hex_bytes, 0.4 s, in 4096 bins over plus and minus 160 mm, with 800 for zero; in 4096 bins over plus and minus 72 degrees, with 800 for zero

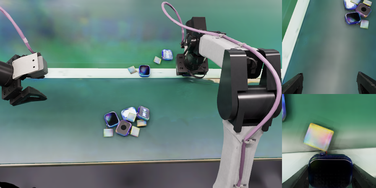R 216 694 504, 8 95 29, 100 -8 1, 50. L -242 565 340, 59 79 18, 28 1 -96, 67. Camera 715, 5 86 50, 100 -6 0

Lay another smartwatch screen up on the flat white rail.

7F980B7FA8027FC80186B8008008008008008003E1
